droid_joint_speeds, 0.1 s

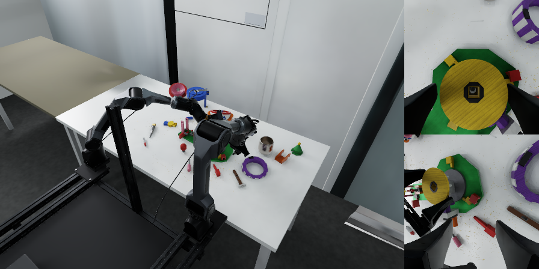R joints 0 97 -61 34 51 -8, 350 -208 135, 22 40 -89, -17 -88 -44, 59. L joints -41 130 -104 -5 37 12, 422 -81 80, 34 -35 -88, -74 -67 -2, 98. Camera -458 -636 948, 63 45 -63, 59 -81 1

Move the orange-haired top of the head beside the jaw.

[0.00, 0.00, 0.00, 0.00, 0.00, 0.00, 0.41, 0.03, -0.17, 0.12, -0.02, 0.06, 0.04, 0.01]
